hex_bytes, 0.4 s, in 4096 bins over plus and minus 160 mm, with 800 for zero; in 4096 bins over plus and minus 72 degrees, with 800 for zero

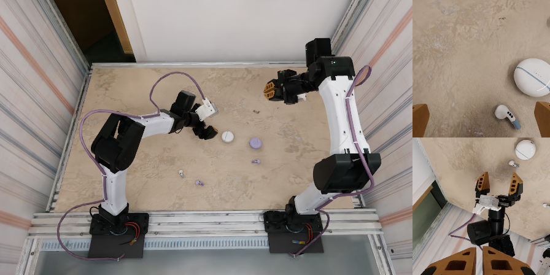R 194 638 517, -62 73 30, 5 42 -91, 3. L 15 882 562, 68 66 32, 42 0 -91, 85. Camera 939, 0 87 49, 100 0 0

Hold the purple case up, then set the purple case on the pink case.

800800800800800800F9C973BC8AF66AB7ED8E8153
